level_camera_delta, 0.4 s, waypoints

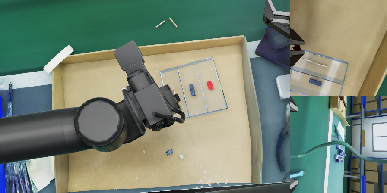R 171 732 329, -25 27 93, 97 0 26, 107. L -103 797 86, 1 100 0, 89 -1 45, 11. Camera 854, -18 97 15, 98 18 0

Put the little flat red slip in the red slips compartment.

L565501515500515501495
